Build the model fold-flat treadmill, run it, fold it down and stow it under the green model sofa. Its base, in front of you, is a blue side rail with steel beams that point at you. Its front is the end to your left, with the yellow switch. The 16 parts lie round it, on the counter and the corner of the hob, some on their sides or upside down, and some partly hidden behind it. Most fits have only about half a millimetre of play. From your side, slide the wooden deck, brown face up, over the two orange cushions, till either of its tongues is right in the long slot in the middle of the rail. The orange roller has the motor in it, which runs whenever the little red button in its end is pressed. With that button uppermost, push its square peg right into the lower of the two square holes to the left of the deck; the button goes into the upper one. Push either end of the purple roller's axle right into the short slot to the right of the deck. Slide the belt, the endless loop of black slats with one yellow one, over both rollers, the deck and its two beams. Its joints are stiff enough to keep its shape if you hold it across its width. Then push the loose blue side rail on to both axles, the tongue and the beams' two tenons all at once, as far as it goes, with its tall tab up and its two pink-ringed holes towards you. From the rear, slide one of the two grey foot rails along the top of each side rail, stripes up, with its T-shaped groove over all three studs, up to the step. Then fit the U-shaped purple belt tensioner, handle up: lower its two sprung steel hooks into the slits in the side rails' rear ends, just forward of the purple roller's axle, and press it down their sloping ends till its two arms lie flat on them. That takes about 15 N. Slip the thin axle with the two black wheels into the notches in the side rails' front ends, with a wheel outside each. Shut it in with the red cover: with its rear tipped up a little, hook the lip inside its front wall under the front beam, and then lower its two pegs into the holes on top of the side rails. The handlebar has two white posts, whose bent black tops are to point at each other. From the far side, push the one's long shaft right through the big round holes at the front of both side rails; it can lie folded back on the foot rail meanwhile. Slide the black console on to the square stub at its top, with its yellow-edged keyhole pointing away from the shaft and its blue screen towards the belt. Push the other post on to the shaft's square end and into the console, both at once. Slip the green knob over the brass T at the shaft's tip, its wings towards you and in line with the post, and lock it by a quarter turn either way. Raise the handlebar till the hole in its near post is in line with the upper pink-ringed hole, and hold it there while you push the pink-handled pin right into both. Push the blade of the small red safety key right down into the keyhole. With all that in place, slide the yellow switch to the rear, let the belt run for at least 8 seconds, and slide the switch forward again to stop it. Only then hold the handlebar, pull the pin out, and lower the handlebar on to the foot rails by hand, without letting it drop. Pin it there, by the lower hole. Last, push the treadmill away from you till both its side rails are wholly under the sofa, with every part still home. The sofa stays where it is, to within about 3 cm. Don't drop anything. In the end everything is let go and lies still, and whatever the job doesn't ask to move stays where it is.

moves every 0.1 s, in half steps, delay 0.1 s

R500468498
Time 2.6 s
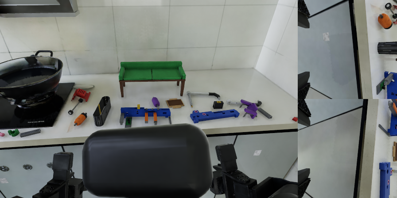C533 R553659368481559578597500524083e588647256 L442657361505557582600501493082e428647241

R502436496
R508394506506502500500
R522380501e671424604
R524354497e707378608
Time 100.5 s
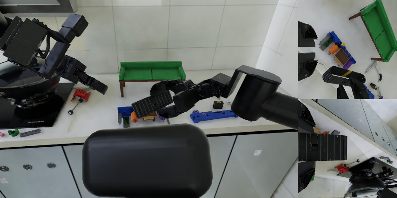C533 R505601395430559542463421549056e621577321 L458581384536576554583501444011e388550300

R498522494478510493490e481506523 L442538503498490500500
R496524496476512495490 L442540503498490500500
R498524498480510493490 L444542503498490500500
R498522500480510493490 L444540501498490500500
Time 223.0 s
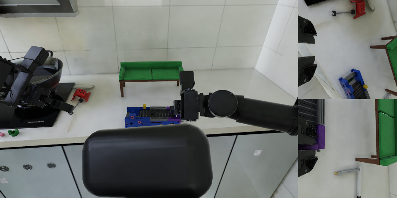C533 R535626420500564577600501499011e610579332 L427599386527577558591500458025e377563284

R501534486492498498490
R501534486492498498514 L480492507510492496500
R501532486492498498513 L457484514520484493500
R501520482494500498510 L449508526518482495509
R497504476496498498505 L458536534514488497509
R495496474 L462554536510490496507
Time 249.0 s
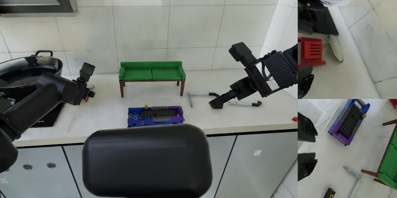C533 R563601397464578552582500558022e628562306 L413624460472546584589545505062e407586328

L494514508
L496510506
L496504504
L496500502
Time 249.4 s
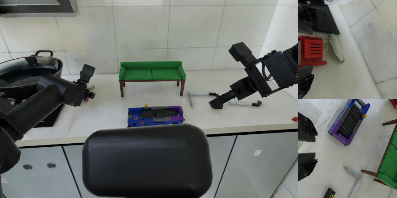C533 R563601397464578552582500558022e628562306 L412626461472546584589545505062e408587328

L496500500
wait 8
L493508518
L489516529
L489518527
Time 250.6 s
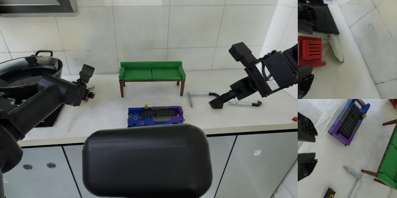C533 R563601397464578552582500558022e628562306 L411628464472546584589545505062e411587330

L493510522
L495506520
L495506518
L495506516
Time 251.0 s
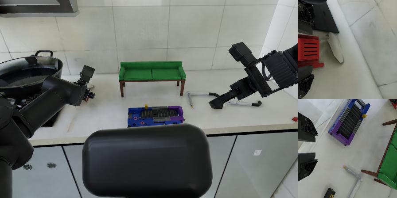C533 R563601397464578552582500558022e628562306 L410631468472546584589545505062e416587332

L495502512
L496502510
L495502512
L495504514
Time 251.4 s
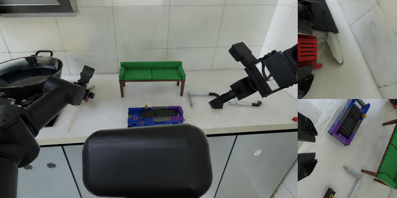C533 R563601397464578552582500558022e628562306 L409632470472546584589545505062e419587334

L500500510
L500498504502500500460
L500496500502500500460
L500498500500500500460
